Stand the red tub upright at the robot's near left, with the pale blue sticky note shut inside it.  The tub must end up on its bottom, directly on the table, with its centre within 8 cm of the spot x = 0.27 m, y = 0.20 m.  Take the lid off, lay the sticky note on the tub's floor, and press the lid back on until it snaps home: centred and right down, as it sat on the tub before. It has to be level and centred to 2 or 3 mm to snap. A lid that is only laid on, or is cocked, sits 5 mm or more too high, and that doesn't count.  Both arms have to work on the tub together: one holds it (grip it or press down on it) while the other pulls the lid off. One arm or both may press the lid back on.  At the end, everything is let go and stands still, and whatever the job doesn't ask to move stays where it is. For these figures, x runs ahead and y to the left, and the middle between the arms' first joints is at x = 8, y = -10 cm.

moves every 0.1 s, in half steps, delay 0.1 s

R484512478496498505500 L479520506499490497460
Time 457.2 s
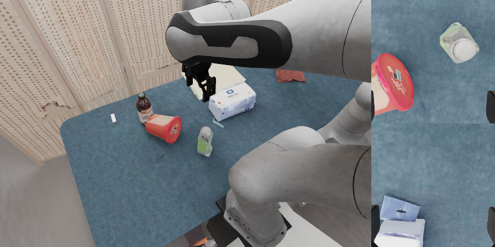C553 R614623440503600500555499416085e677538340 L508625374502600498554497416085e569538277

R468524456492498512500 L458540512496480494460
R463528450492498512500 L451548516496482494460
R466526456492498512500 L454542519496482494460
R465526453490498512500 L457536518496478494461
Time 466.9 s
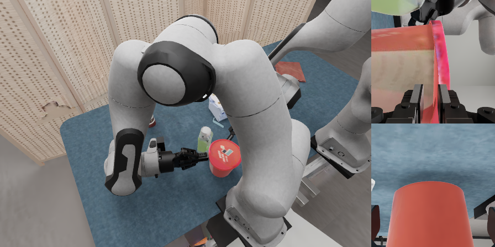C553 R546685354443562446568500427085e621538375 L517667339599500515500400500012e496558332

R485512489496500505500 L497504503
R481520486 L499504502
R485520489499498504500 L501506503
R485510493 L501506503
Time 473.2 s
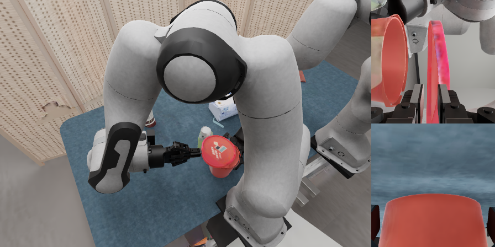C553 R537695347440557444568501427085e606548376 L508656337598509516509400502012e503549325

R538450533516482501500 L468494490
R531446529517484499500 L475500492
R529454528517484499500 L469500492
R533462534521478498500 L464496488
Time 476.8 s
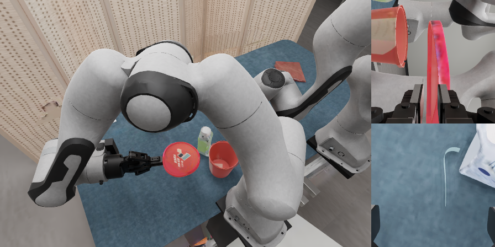C553 R541684388474594521564500577085e620539359 L477653328599503515503400501012e487566324

hold
hold
hold
hold
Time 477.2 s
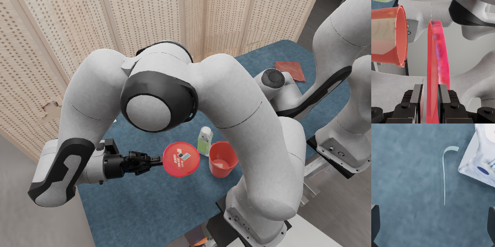C553 R541684388474594521564500577085e620540359 L477653328599503515503400501012e487566324

R502516507500498500460
R504528514500496500460
R503530518500496500460
R498522512499498502460
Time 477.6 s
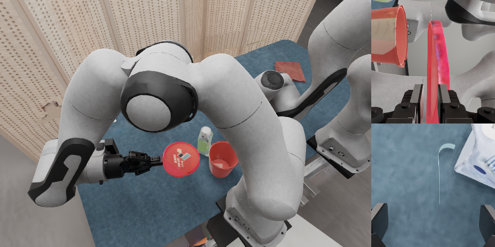C553 R542688390474594521563500577068e617541359 L477653328599503515503400501012e487566324

R494516504500498500461
R496518507502498501470
R496514505502500501479
R496512505500500500488
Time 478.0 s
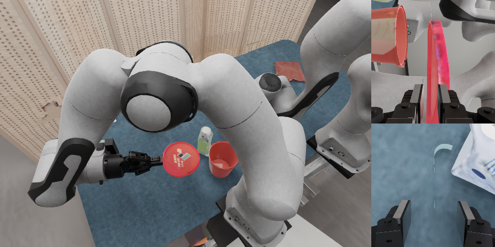C553 R542691391473594521563500578034e612544359 L477653328599503515503400501012e487566324

R495512503
R492512506
R494514504
R497508501
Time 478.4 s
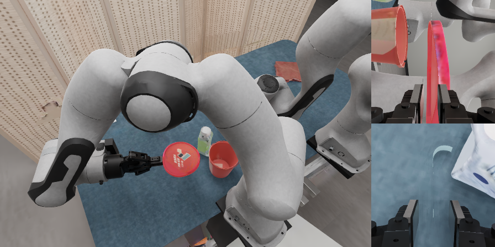C553 R541694392474594521563500578026e610546359 L477653328599503515503400501012e487566324

hold
hold
hold
hold
R499498502500500500474
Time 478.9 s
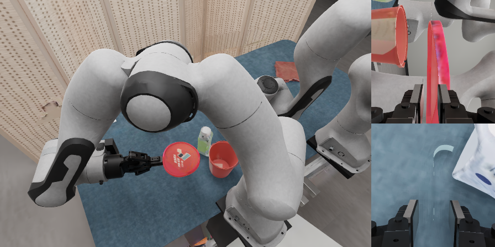C553 R541695392474594521562500578026e609547359 L477653328599503515503400501012e487566324

R500498500500500500474
R500498500500500500478
R500500500500500500487
hold
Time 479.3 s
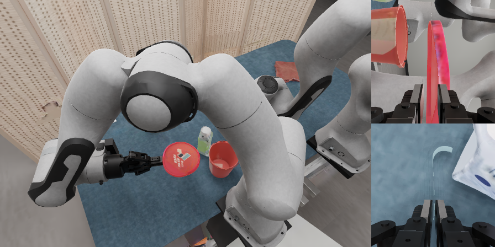C553 R541694392474594521563500578004e609547359 L477653328599503515503400501012e487566324

hold
R499462489496504499500
R498422479494508498500
R500408468487514496498
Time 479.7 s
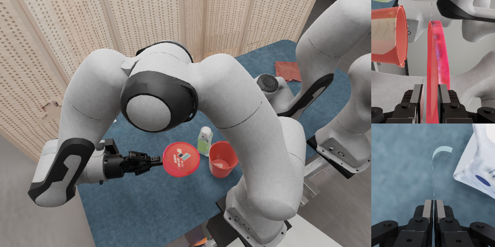C553 R540690391474594520564502577002e613544361 L477653328599503515503400501012e487566324

R506430468482520492498
R503454472478524491498
R500454468476524490498
R500454462476524490498
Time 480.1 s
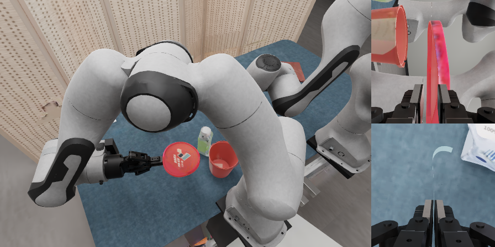C553 R540675385481598510576508565002e630534370 L477653328599503515503400501012e487566324

R500454466476526490498
R500454468476526490498
R498454466476526490498
R498454466475524492498
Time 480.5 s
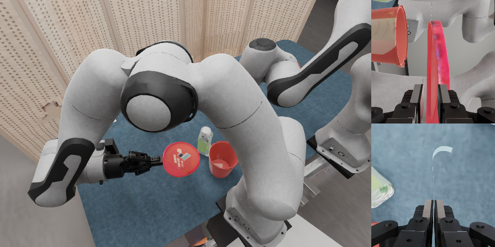C553 R540664377489599494588512545002e639532373 L477653328599503515503400501012e487566324

R500454466477526493498
R500456462475526492498
R497460457476526490498
R490470446476526490498
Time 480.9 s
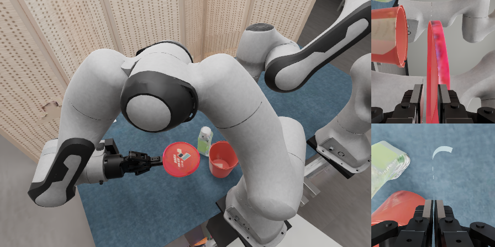C553 R540656370492598480595513527002e644531375 L477653328599503515503400501012e487566324

R485476441478526491498
R481482433477524493498
R480488433479524493498
R483498455487516496498
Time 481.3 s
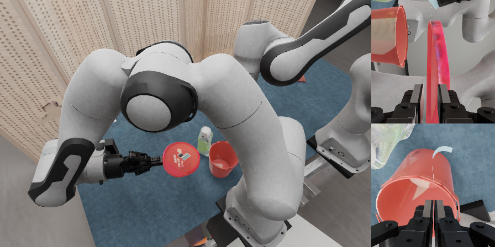C553 R538650357493593465599510507002e643531374 L477653328599503515503400501012e487566324

R485498455487514494498
R485494455485518493498
R484492451485516495498
R490498474492510498498
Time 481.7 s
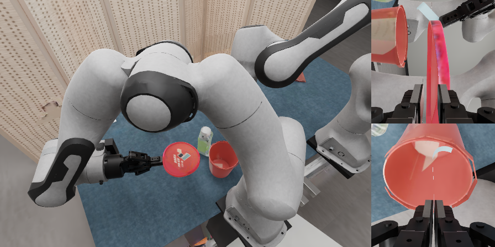C553 R535649346492589455600505493002e641531372 L477653328599503515503400501012e487566324

R491502482494508498498
R490500480494508498498
R490498474492508498498
R492500480494508498498
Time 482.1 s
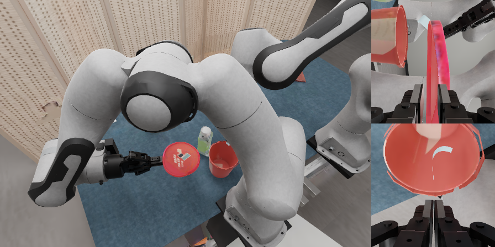C553 R534648342491587452599504489002e640531371 L477653328599503515503400501012e487566324

R492500487496506499498
R494500487496506499498
R492500485497506497498
R492500485496506499498
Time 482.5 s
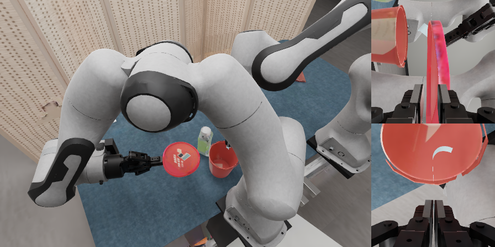C553 R533648339490585449599502484002e639532370 L477653328599503515503400501012e487566324

R494500487496504499498
R496502494
R497504501
R497502503
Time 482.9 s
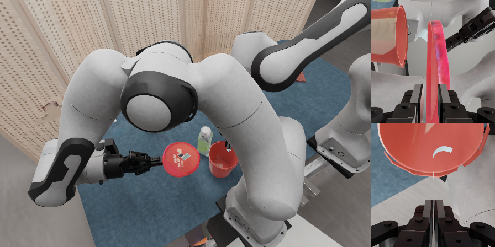C553 R532648337490584447598501483002e638532370 L477653328599503515503400501012e487566324

R497502501
R497502501
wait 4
R498530499
R498560499
R497568501
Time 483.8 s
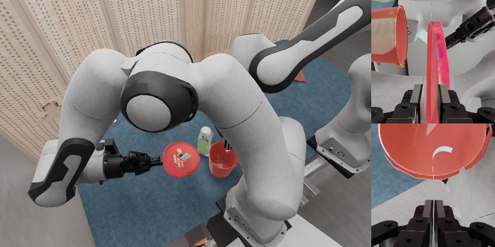C553 R532653338490584447598501482002e635533368 L477653328599503515503400501012e487566324

R499560497
R497556497
R499558497
R496554499
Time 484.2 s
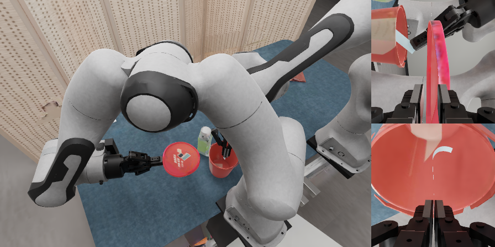C553 R532665338490585447598501482002e628536364 L477653328599503515503400501012e487566324

R495536496
R498534499
R500532500
R497524497
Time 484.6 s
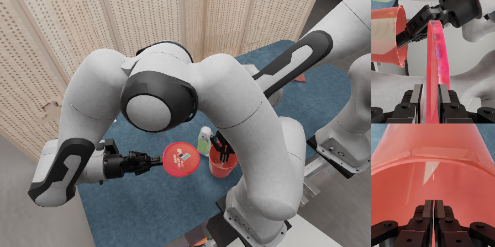C553 R532674338490585447598501483002e621539360 L477653328599503515503400501012e487566324

R496512499
R498510499
R500510500
R501516498
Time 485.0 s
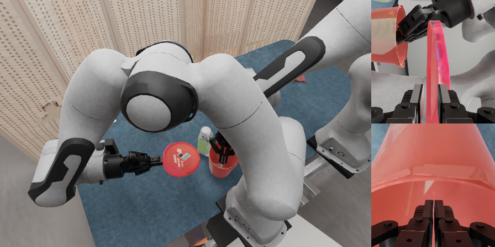C553 R531677338490584447598501482002e618541359 L477653328599503515503400501012e487566324

R499516497
R498514499
R498512499
R500506500
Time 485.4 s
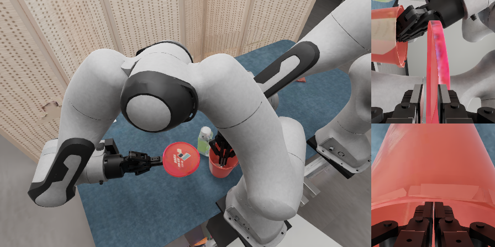C553 R531680338490584447598501482002e617542358 L477653328599503515503400501012e487566324

hold
hold
hold
hold
R500498500500502500514
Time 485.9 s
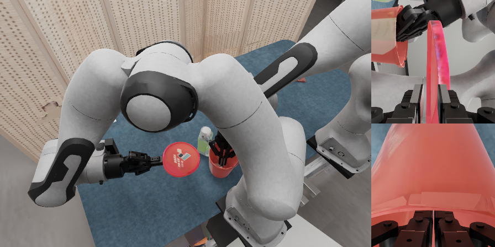C553 R531680337490584447598501483002e616542358 L477653328599503515503400501012e487566324

R500498500500502500510
R503500499500500500507
hold
R503472511
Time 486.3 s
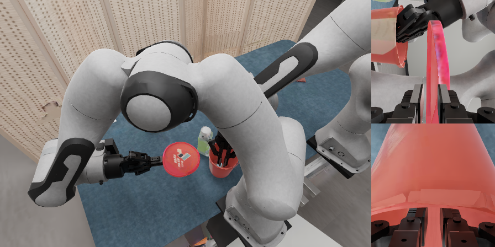C553 R531680337490584447598501482012e617541358 L477653328599503515503400501012e487566324

R503444522
R505450518
R507454511
R505454510
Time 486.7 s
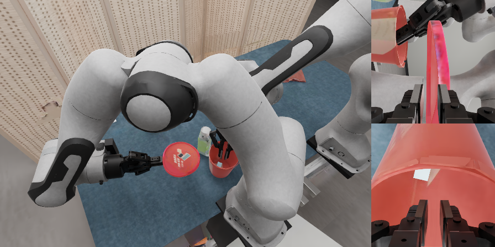C553 R532671340489584447598502482012e623538362 L477653328599503515503400501012e487566324

R503436511
R512434521 L523502507
R522448528 L546504515
R519456525 L550506514
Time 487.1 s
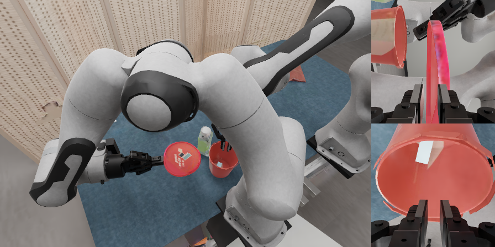C553 R533658345489584448598502482012e633534368 L481654329599502515502400500012e488565324

R527464534 L546506513500500500490
R538480546 L542506513
R543482549 L546508515501500498490
R541476549 L548508515
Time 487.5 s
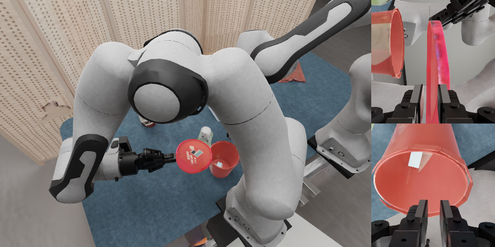C553 R540652353489584447598502482012e642531374 L490655332599501515501400500012e492560325

R541480549 L546506515
R542484551 L546506513
R544482552 L544508512501500498490
R544480552 L543512511
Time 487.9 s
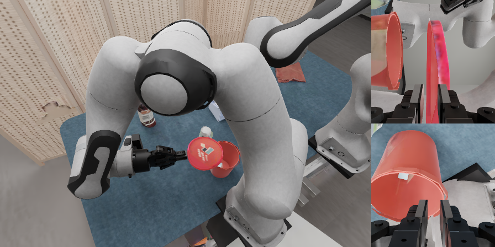C553 R547649362489584447598502482012e652530379 L498656334599500515500400500012e494558327

R543482549e550500508 L541516511501500498490
R542482551e547502503 L539518508501500496490
R542482551 L536518505502500492490
R540482546 L532520504501500492490
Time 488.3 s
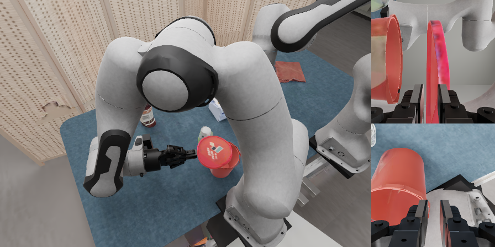C553 R555645373489584447598501482012e661530382 L506658337599497515497400500012e495557328

R527488527 L520516504
R521494521 L516512503501500498490
R519496521 L514510502503500497490
R521492526 L516512501
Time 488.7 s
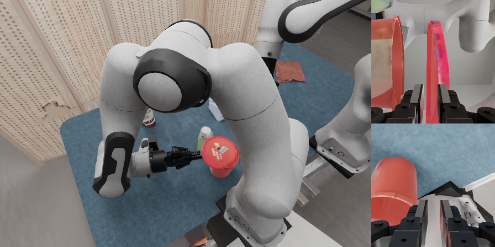C553 R561642379489585448598501482012e668531383 L510661337599493515493400499012e494560329

R519490521 L514514502
R514496515 L508508501501500498490
R511498512 L508506501
R511496512 L508506501
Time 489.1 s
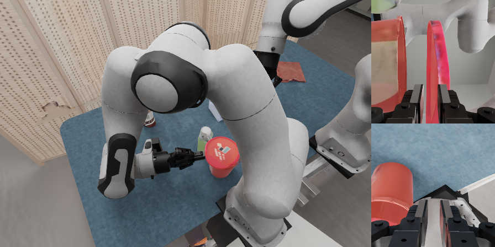C553 R564641383489584448598501482012e671531383 L513663338598491515491400499012e493561330

R511494512 L508506501
R511496512 L508506501501500498490
R510498509 L508506501
R507498504 L504506499
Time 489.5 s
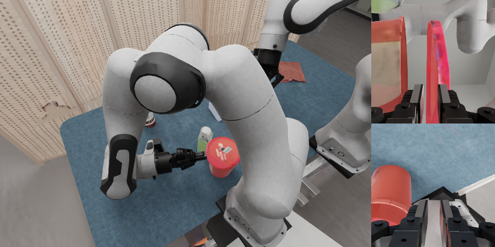C553 R566640386489584448598501482012e673532383 L514664338598490515490401499012e492562331

hold
hold
hold
hold
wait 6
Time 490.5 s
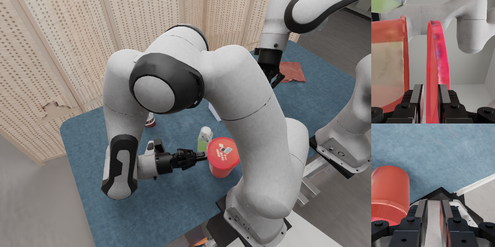C553 R566640386489584447598501482012e673532383 L514664338598489515490401499012e492563331

L500510506501500498490
L498520512
L498520514501500496490
L499518508
L499512504
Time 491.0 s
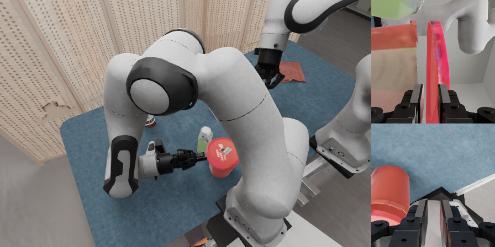C553 R566640386490584447598501482012e673532383 L515667340598488515488401498012e490566333

L499510502
L501506503
L505504504
L509502505
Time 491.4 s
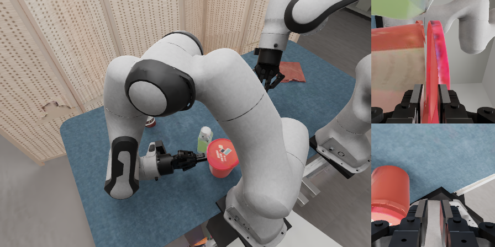C553 R566640386490584447598501482012e673532383 L515669340598488515488401498012e490567333

L511502504499500502490
L505502504499500510490
L501502503499500516490
L499502502496498518490
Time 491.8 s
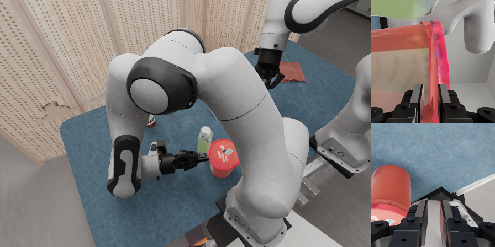C553 R566640386490584447598501482012e673532383 L516670340599492515492400498012e491565333

L500510500496498518490
L499510502497500510490
L499508502
L499506502
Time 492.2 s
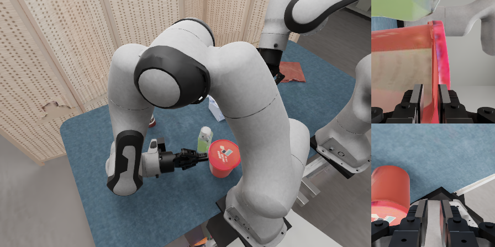C553 R566640386490584447598501482012e673532383 L517670340599500515500400500012e495560332

L498506499
L498506499
L498504499
hold
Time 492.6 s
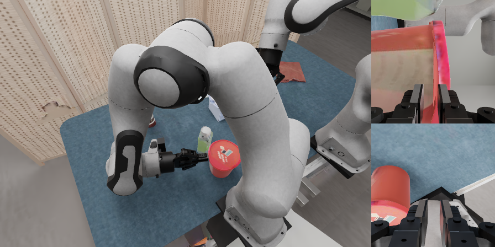C553 R566640386490584447598501482012e673532383 L516670340599500515500400500012e494560332

hold
hold
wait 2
L497500501501498504522
L494500500501498511522
